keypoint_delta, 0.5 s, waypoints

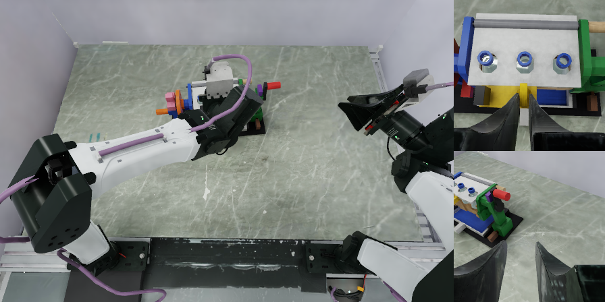R 289 495 337, -63 2 78, 78 9 62, 31. L -24 574 373, -11 48 87, 99 -1 14, 10. Camera 720, 0 92 39, 100 0 0

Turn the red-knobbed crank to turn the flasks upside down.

R448494520509485514506566494 L492457496527502502475501497
